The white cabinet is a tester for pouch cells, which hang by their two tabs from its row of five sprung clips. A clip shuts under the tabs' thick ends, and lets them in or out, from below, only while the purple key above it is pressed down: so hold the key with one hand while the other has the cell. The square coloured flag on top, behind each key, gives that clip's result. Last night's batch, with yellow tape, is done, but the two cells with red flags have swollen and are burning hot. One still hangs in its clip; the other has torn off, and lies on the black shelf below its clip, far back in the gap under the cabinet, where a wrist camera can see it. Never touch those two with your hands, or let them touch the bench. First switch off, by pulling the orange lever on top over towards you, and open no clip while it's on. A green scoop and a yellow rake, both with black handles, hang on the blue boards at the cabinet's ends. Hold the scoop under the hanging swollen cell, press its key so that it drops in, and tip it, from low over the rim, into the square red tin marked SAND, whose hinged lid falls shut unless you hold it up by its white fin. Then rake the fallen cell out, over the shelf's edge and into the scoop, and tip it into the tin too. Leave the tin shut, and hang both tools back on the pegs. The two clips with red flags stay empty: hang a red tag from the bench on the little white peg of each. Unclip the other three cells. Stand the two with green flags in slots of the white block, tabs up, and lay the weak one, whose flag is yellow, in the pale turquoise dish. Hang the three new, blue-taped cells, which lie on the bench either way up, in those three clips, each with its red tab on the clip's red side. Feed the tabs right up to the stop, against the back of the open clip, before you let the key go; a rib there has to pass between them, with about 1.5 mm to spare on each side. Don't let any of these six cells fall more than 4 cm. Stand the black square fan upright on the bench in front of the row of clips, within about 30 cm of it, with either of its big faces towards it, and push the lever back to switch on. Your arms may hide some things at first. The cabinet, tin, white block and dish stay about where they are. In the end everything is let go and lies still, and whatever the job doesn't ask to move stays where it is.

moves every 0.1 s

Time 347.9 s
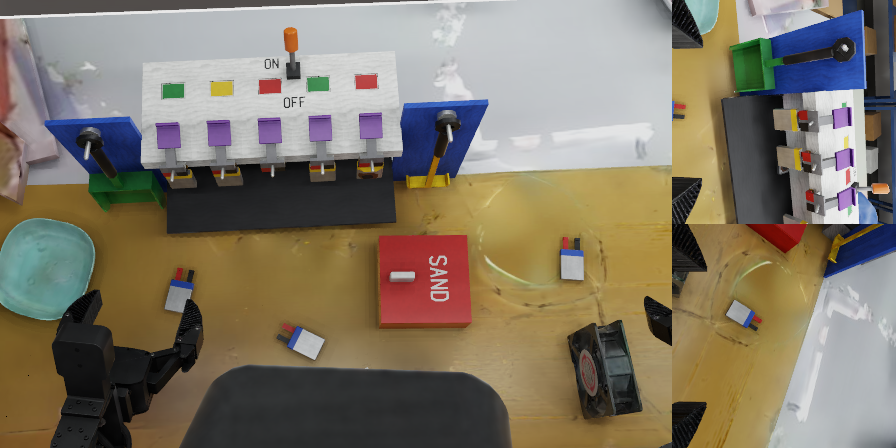C574 R607733295475582551590502543105e585681190 L443730290508556582600500491105e435663158

R491499508501499502500e499503504
R466496528505495506500e498509516
R434489553510490511500e496516531
R407479569513486514500e494521544
R392467573514483515500e493520553
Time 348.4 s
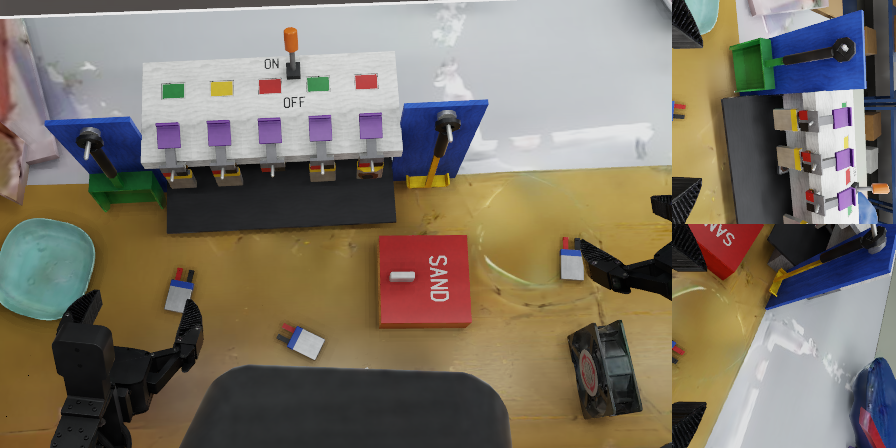C574 R580728317455569557583508556105e584686201 L443730290508556582600500491105e435663158

R388458566514481514500e493517556
R398455552513482511500e493512552
R418460536510486508500e494507542
R448474520506491505500e496503527
R478490507502496502500e499501512
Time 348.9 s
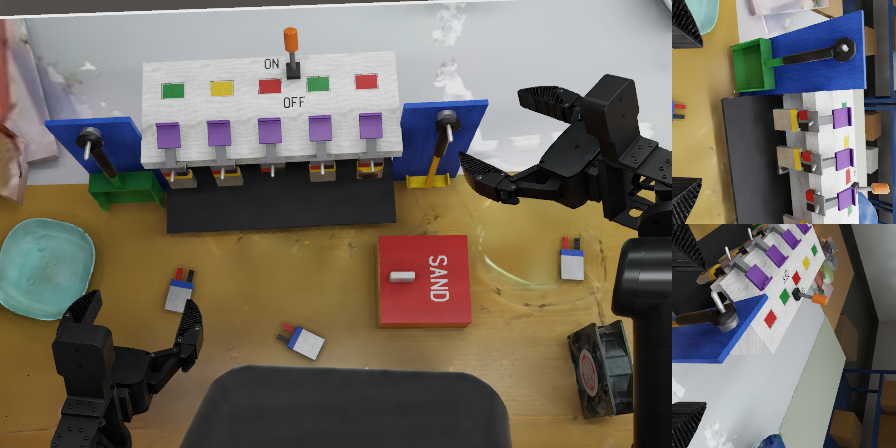C574 R542711338434551555567507574105e582691221 L443730290508556582600500491105e435663158

R495499501
hold
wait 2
R494499504500499501500e500500505
R477495513501498503500e498501516
R455490524502496504500e496500532
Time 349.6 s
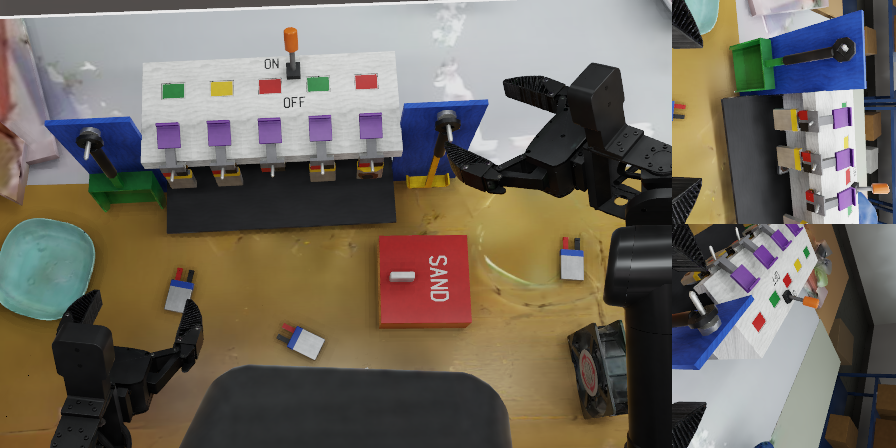C574 R535710342431549554565509575105e581691227 L443730290508556582600500491105e435663158

R435486530502493504500e494498546
R424483532501492503500e492494557
R420484530501491501500e491488562
R424488526501491497500e492482563
R435495522501493493500e492477560
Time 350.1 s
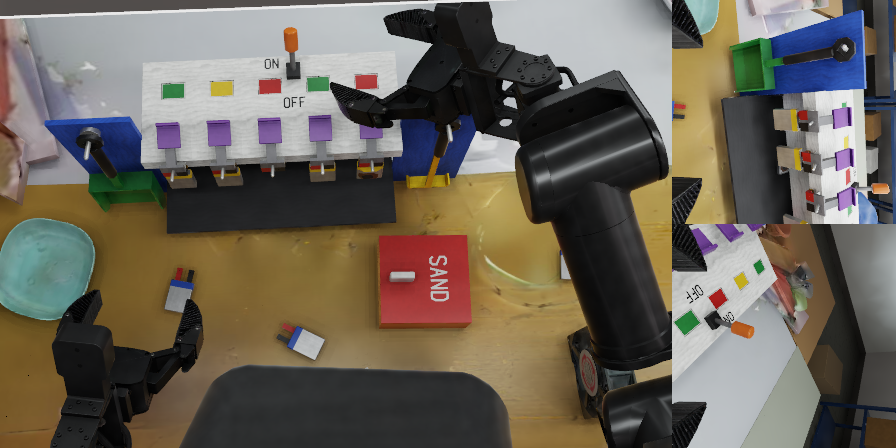C574 R500704358425547545555509583105e579686253 L443730290508556582600500491105e435663158

R449499519501495490500e493474553
R465503516501496489500e494475544
R479503513502497490500e496478533
R490503509501499494500e498486520
R497502504e500494508
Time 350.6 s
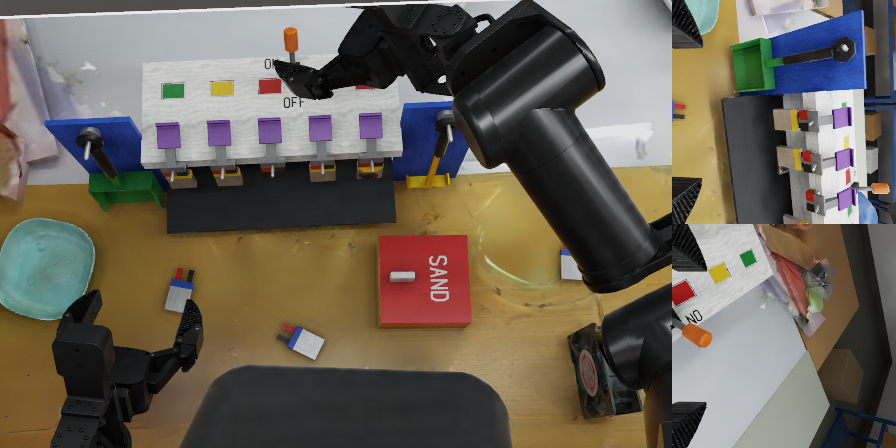C574 R487705364430557543552501585105e577676270 L443730290508556582600500491105e435663158

hold
hold
hold
hold
R498504501500500499460
R496508501500500499460
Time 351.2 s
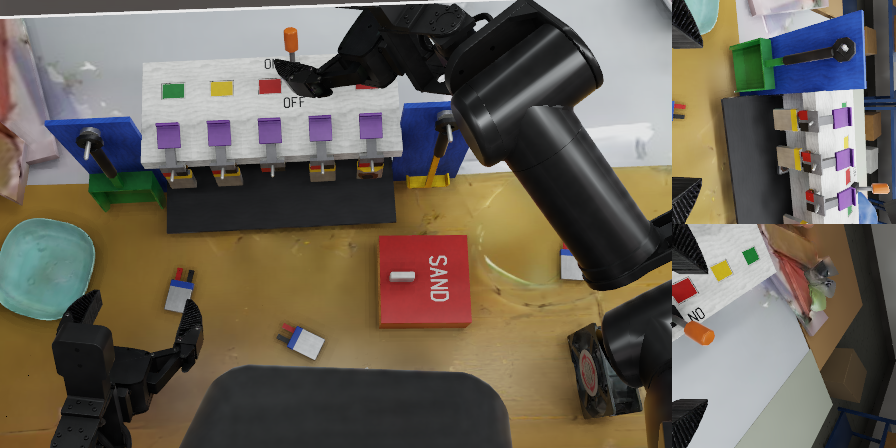C574 R487706365430558543552500585095e577676271 L443730290508556582600500491105e435663158

R493510502500500500460
R493511502500500501460
R494512502500500500469
R494512501500500500479
R493507497500500500490
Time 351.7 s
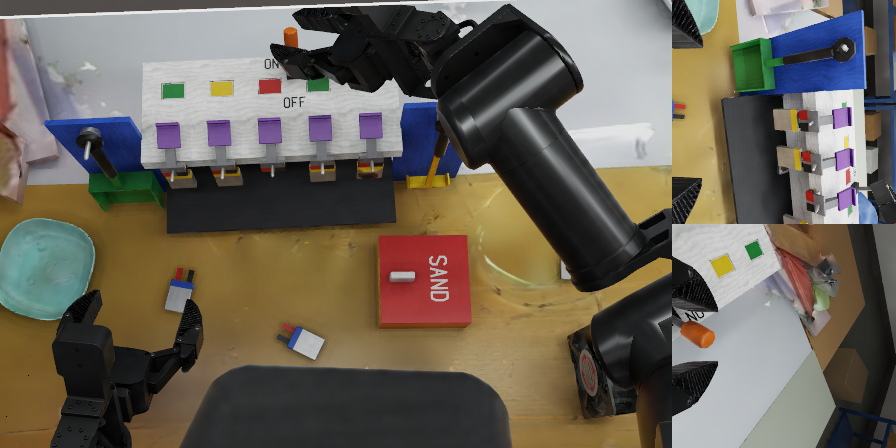C574 R484711366430558543553500585043e575677271 L443730290508556582600500491105e435663158

R493504493e503500500
R495500489e507500498
R498496488
R498495486
R497497483
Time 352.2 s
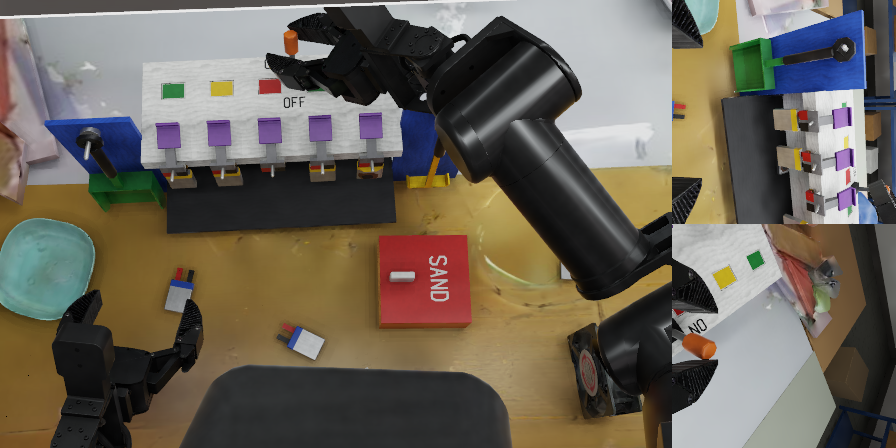C574 R483711362431558544553499585041e577677269 L443730290508556582600500491105e435663158

R496499482
R496500481
R496503479
R497504479
R497506481
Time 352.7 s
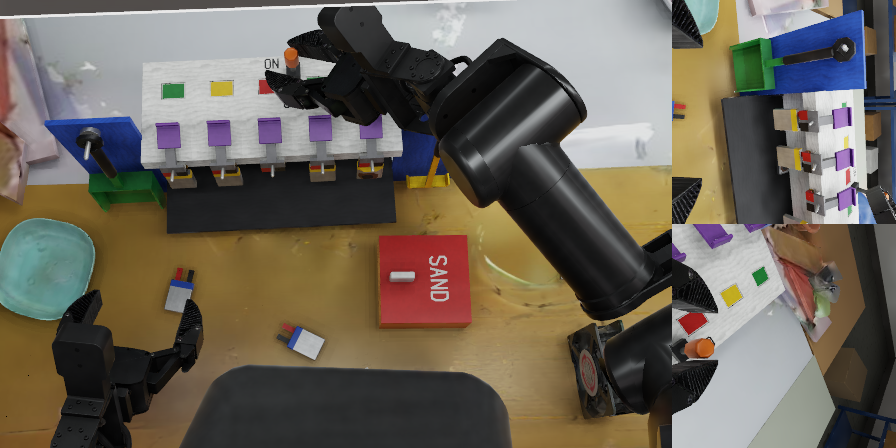C574 R483710356431557545554499584042e579680265 L443730290508556582600500491105e435663158

R497506483
R497507484e507501495
R497507485e507501495
R496505489
R495504491
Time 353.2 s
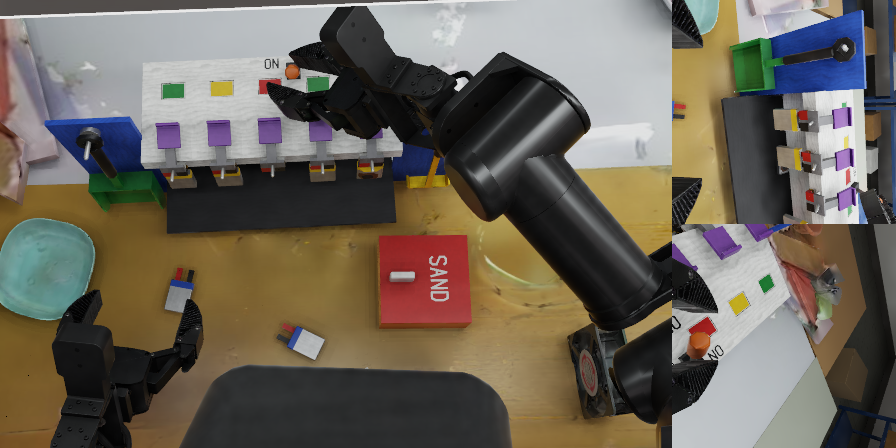C574 R484711353431557545554499584042e581680264 L443730290508556582600500491105e435663158

R495504491
R495504491
R495504491
R495504491
R498502496
R500501500
R501501501
R503495502
R505489502
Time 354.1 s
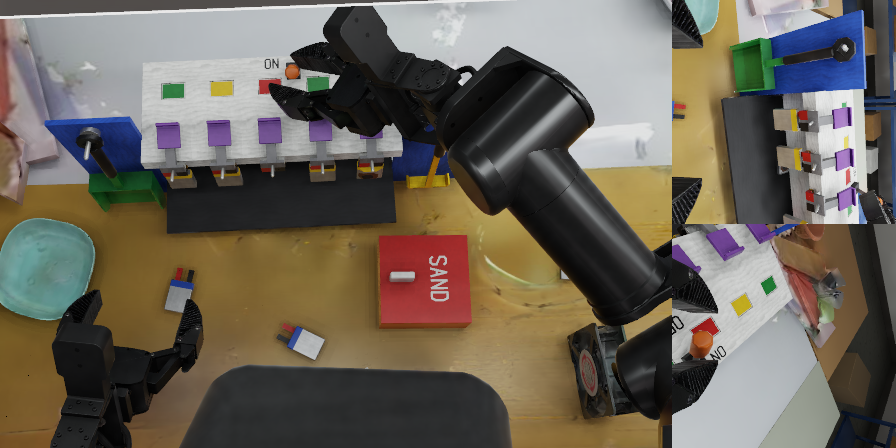C574 R485711353431558542553501585042e582679265 L443730290508556582600500491105e435663158

R505486503
R504486501
R504485499
R504483498
R505483499
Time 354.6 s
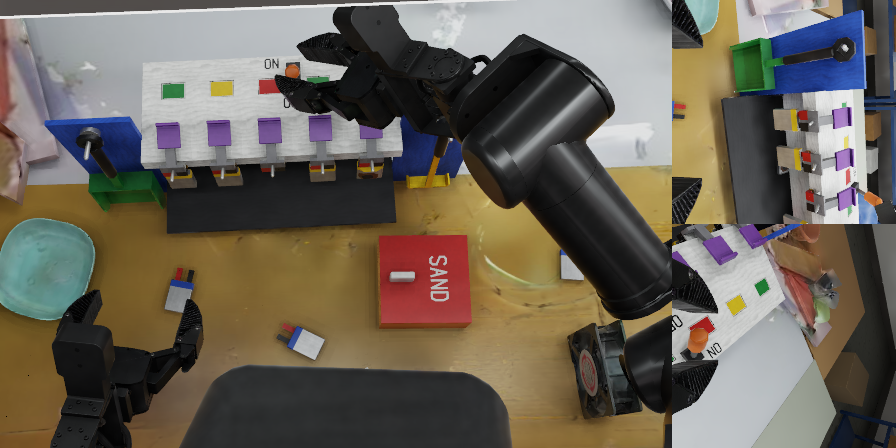C574 R487705352431558542552501585041e583678266 L443730290508556582600500491105e435663158

R503489500
R501495501
hold
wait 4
L501497504502502501500e496502502
L503489516506509506500e485506507
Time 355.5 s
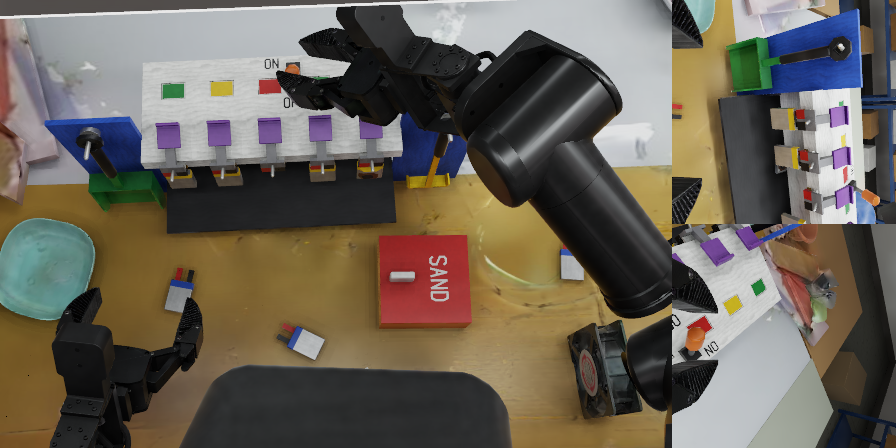C574 R487703352430558543553500585041e583678266 L444729292509555583599502488105e432663160

L509478530511519512500e471511515
L516468541516529518500e457515524
L524464543519537524500e447515534
L530467537520543530500e440511543
L531477526518548536500e436504550
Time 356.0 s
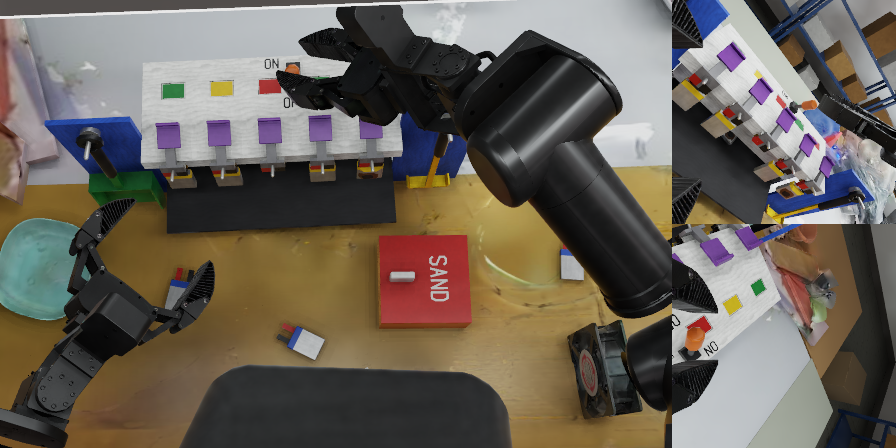C574 R487702352430558543553500585041e583678266 L457713308545539580565548441105e410668176

L522493513515549543500e437495555
L502509505512548548500e440485557
L478521501508543551500e446477556
L451525504505536552500e454470552
L434520507502529549500e463467545
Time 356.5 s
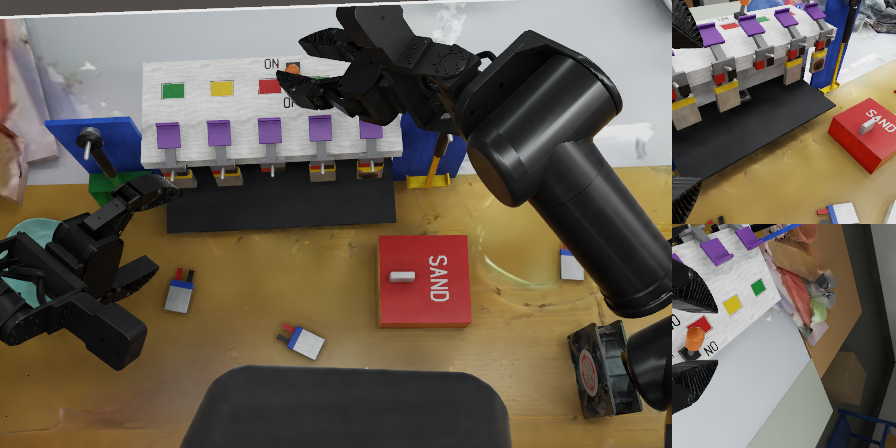C574 R487702352430558543553500585041e583678266 L449721309548574548455567441105e385659202

L427512511501522544500e472469537
L435503512501514534500e481474526
L458498509501507520500e490483515
L483498504500503508500e496493506
L496500501
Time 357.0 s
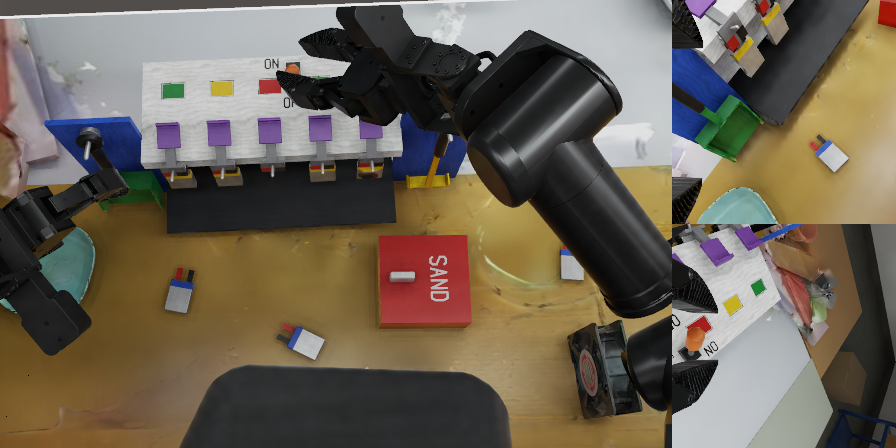C574 R487702352430558543553500585041e583678266 L428723314523587543422543454105e377649213

hold
hold
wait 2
L501501500501502502500e500501501
L503504502502506507500e500502506
L507506503503512512500e500503514
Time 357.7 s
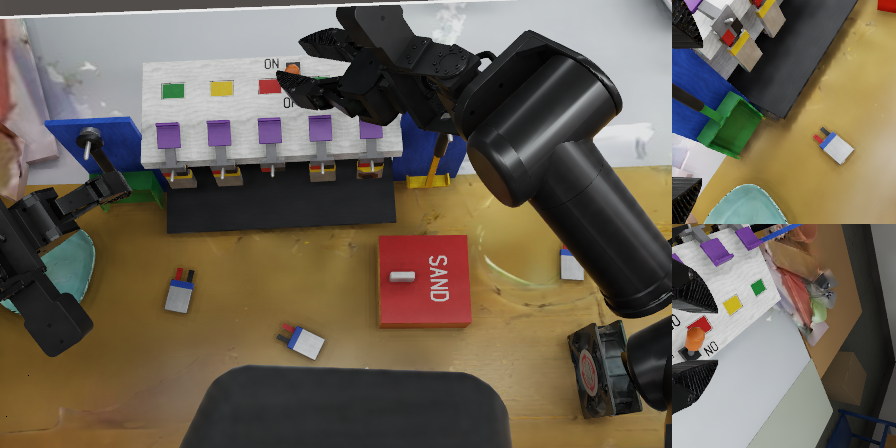C574 R487702352430558543553500585041e583678266 L428725314519588543417538460105e377650215

L508507505504517517500e500503519
L506506508505519521500e500502522
L502503511506518522500e500501523
L499499513506516521500e499499521
L498498511505513517500e499498517
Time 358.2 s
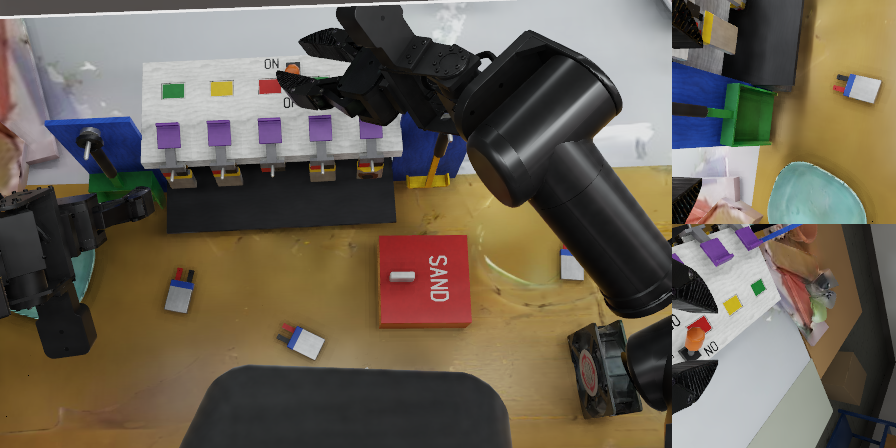C574 R487702352430558543553500585041e583678266 L427727318500587549401506489105e378650224

L499497508504508511500e499498511
L500498504502503504500e500499504
L502499501
hold
hold
hold
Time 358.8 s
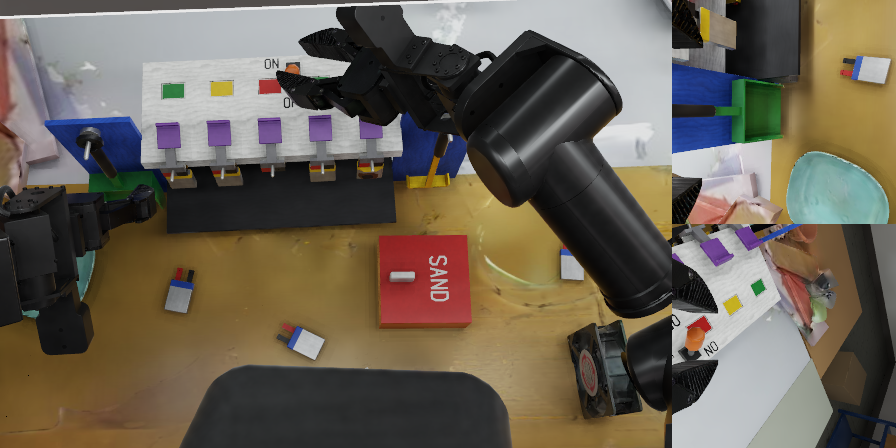C574 R487702352430558543553500585041e583678266 L427727320497585552400500494105e378650226

L501500505500501500460
L500501511500501500460
L498502515500500500460
L498503515500499500460
L499502509500500500463
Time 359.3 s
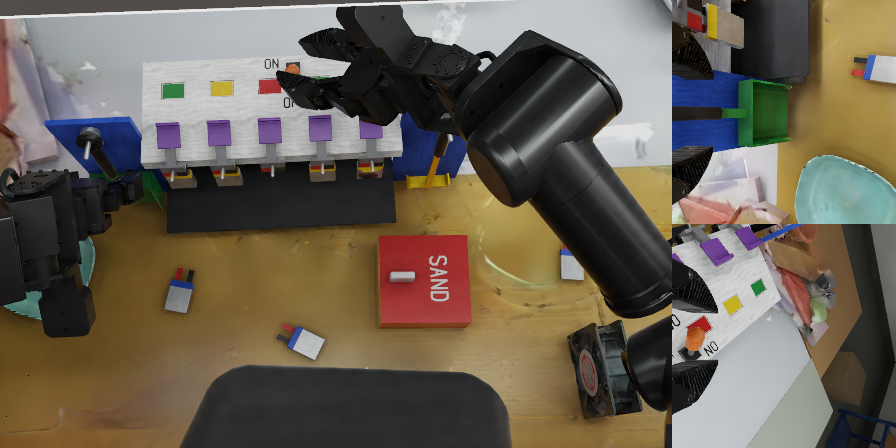C574 R487702352430558543553500585041e583678266 L427728325497586552400500494055e380654229

L498501507500500500473
L498501508500500500485
L499501508500500500495
L500501507
L499501507
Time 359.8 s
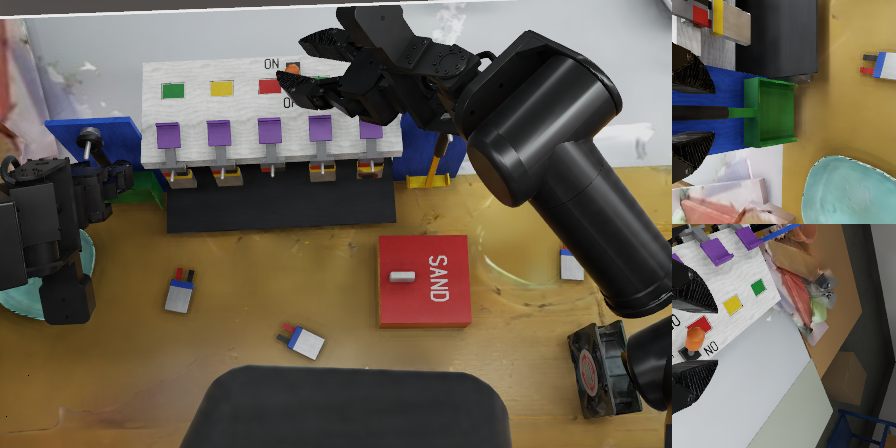C574 R487702352430558543553500585041e583678266 L427728328497586552400500495034e381656231

L499500508
L499500508
L499500505
hold
L500500500500500500466
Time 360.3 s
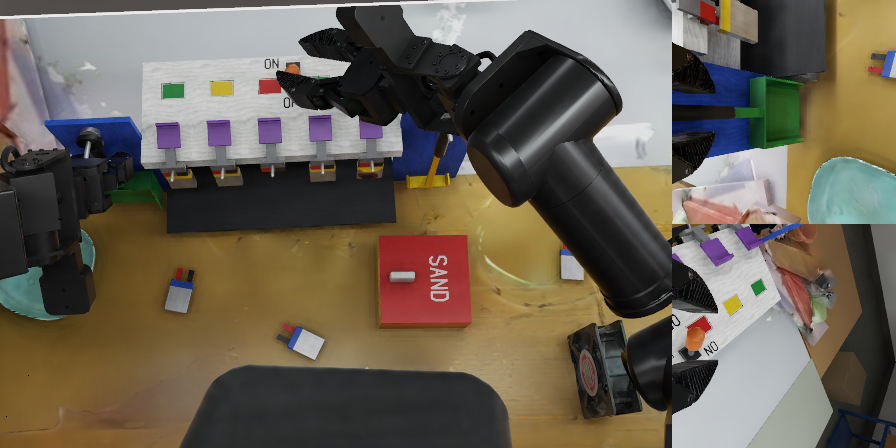C574 R487702352430558543553500585041e583678266 L427728330497586552400500495030e382657233

L500500500500500500466
L500501500500500500475
L500501500500500500487
L500500500500500500487
L500500500500500500487
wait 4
L500498497
L500496495
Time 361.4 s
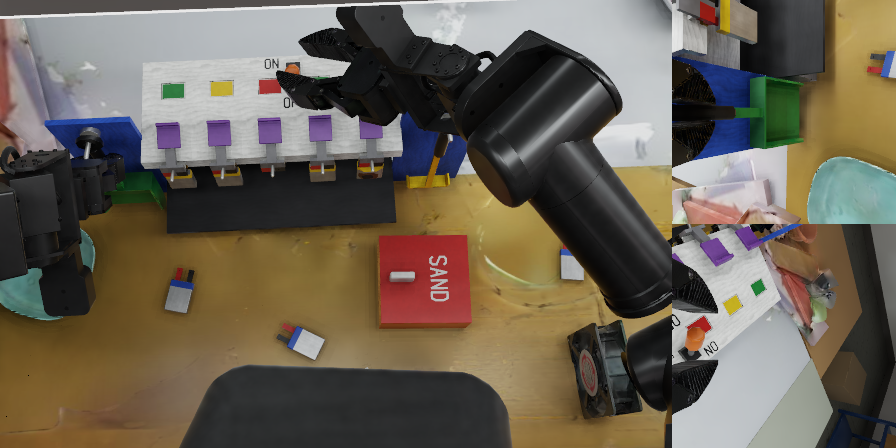C574 R487702352430558543553500585041e583678266 L427728330497586552400500495014e382656232

L501495491
L501494488
L502495486
L501495486
L502495486
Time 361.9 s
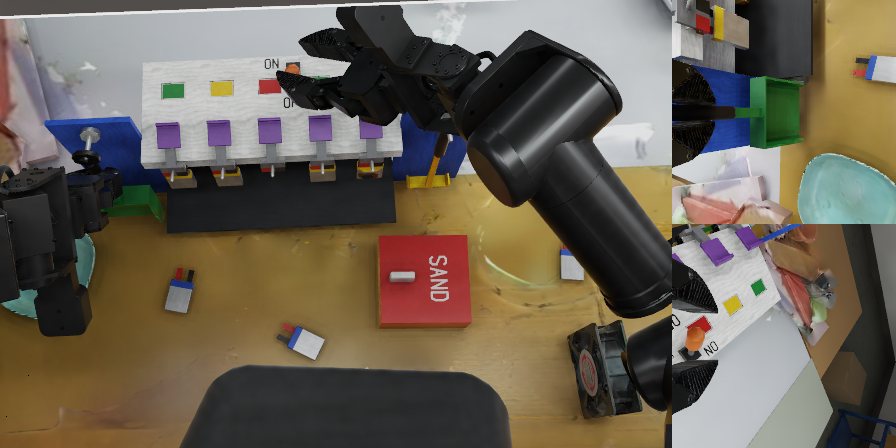C574 R487702352430558543553500585041e583678266 L427726324497586552400500495014e379652229

L501494486
L502493487
L501492487
L502489488
L501486489
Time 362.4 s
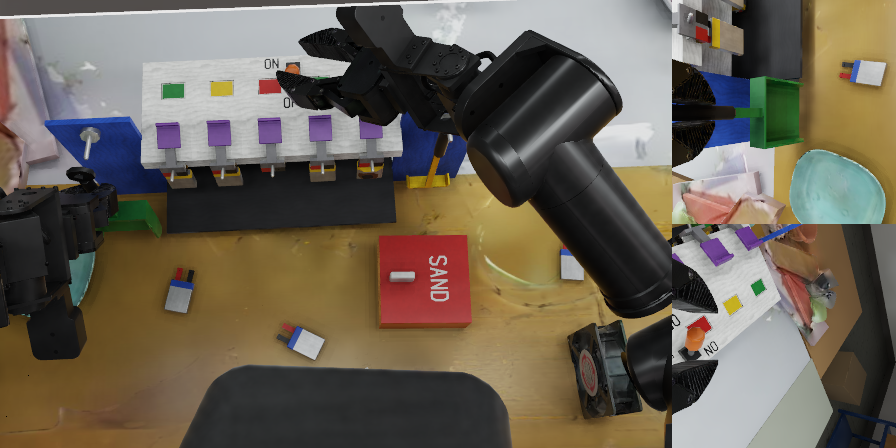C574 R487702352430558543553500585041e583678266 L427721317497586552400500495014e376645225

L501481491
L501478492
L501486496
L500495499
hold
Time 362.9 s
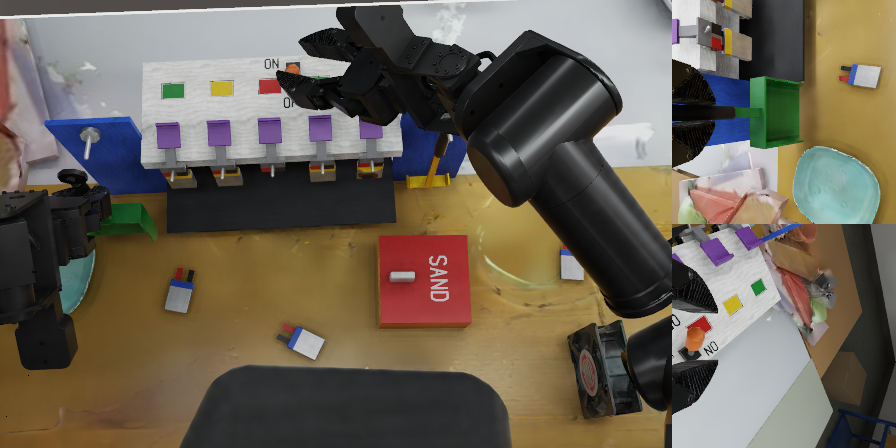C574 R487702352430558543553500585041e583678266 L427715315497586552400500495014e373638224

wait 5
L505503497499499498490e500502499
L520512490496498491490e502507498
L540523481492497481490e504514497
L558529472488496471490e506521494
L570529467484492464490e509527492
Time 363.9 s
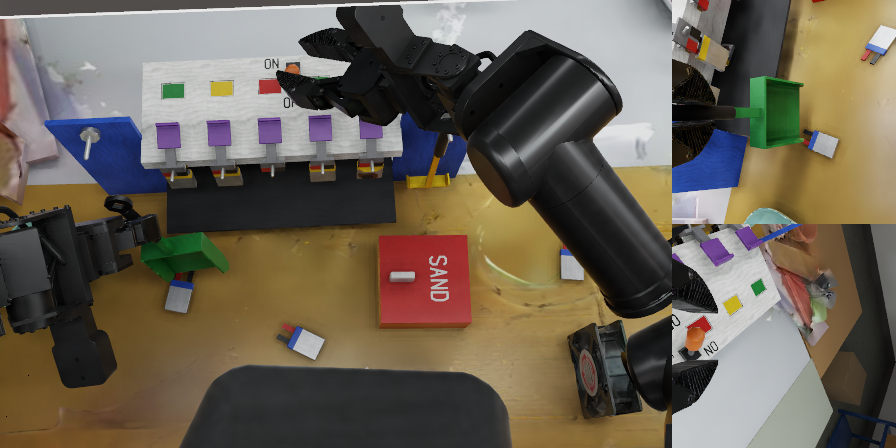C574 R487702352430558543553500585041e583678266 L447723306523589540406531487014e375644223

L579523466482488459490e512531490
L582514470481484455490e515533487
L579506475480479454490e518535483
L569502485479474455490e521535480
L557502493478470456490e524533478
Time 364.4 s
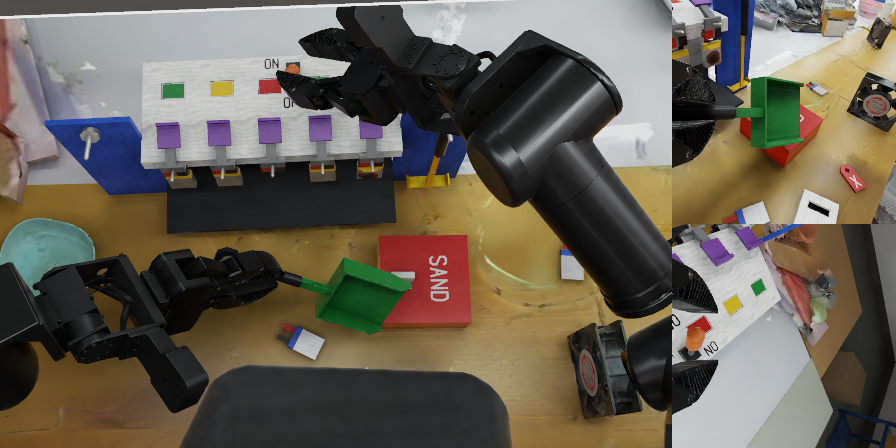C574 R487702352430558543553500585041e583678266 L485725294575559531466574442014e384660215

L540508499477467460490e526531476
L526518501476465465490e527528474
L514528499475465471490e528524474
L507538493475467477490e528520474
L502544487476470483490e526516476
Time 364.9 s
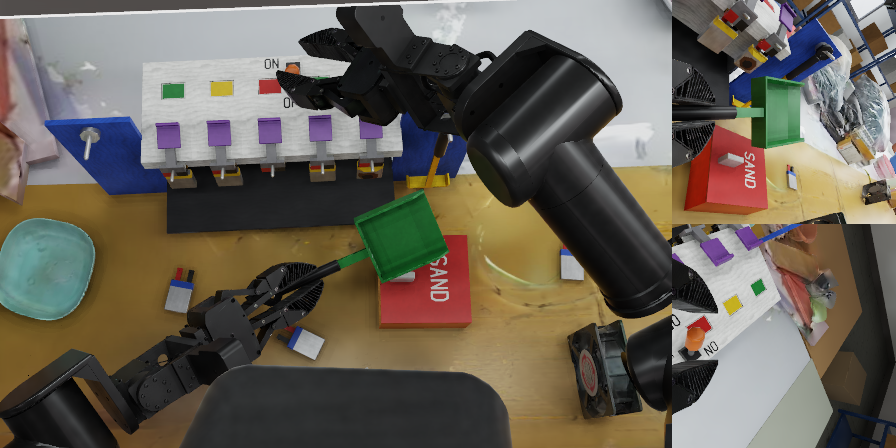C574 R487702352430558543553500585041e583678266 L494736295571537560546539421014e396673202

L501545481478474487490e524513479
L501540479482479491490e520509482
L502532480486485494490e516506487
L502519486491492496490e509504492
L502508494497497499490e504501497
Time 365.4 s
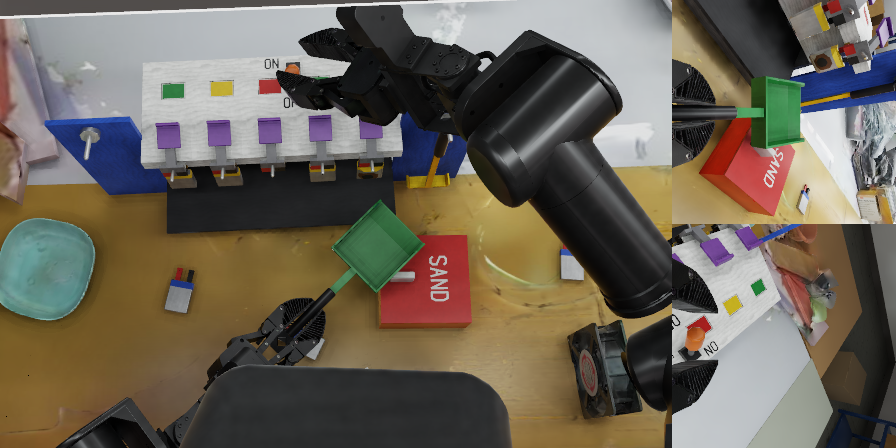C574 R487702352430558543553500585041e583678266 L494751288557546568571513431014e404676195

L501502499
hold
hold
hold
R502501495500496497500e505494505
R509507482498488489500e514480518
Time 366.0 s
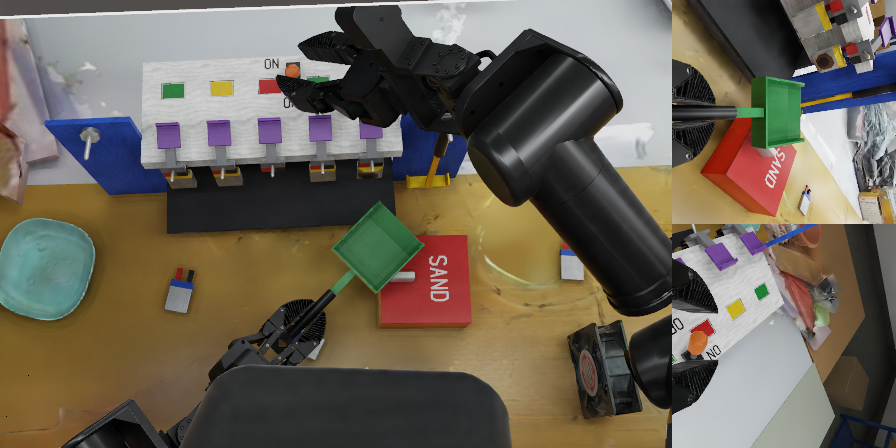C574 R488704350431561538548500588041e585675268 L494752287557546568571514431014e404677195

R527515472494482479500e524462531
R549517471492483473500e528450535
R561513478492488473500e527450528
R549507487494494481500e519464517
R523501497498498492500e508483507
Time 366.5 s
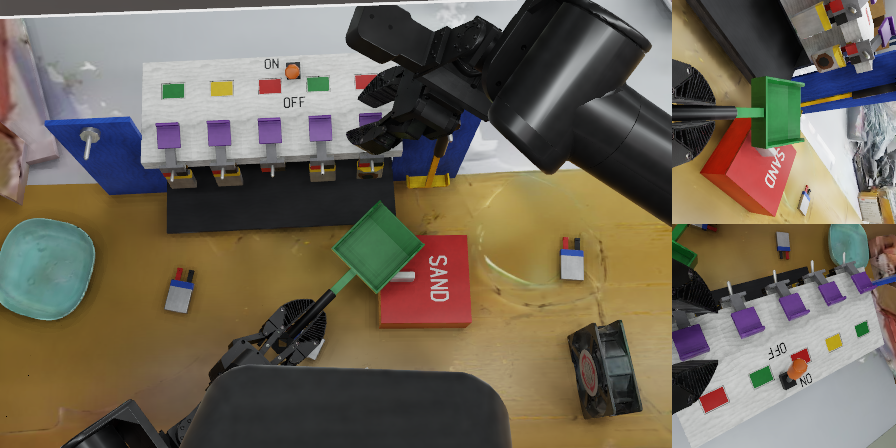C574 R508710338451586515529500596041e596657279 L494752287557546568571514431014e404677195

R506500499
hold
hold
hold
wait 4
R500501501500500500460 L499500505
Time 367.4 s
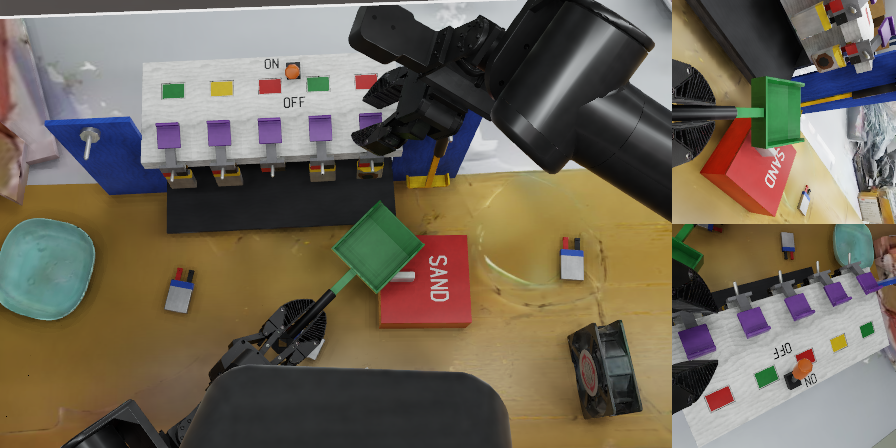C574 R509710337452587514528500596037e597656279 L494752288557546568571514431014e404677195

R500502501500500500460 L498500511
R500502501500500500468 L497500514
R500502501500500500487 L497500515499500500490
R500502501 L497500515
R500503501 L497499515
